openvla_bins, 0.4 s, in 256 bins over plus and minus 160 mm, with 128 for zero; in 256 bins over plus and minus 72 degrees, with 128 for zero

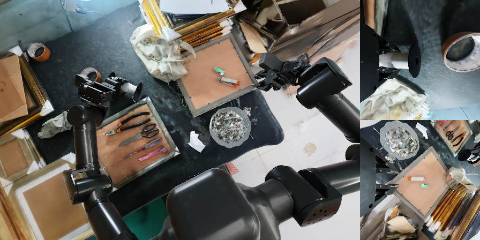R 323 -164 865, -41 -2 91, 34 -93 13, 31. L -259 -156 946, 30 -28 91, 30 -88 -37, 42. Camera 967, 0 -14 -99

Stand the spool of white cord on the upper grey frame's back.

128 128 128 128 128 128 77 143 122 93 128 128 128 0
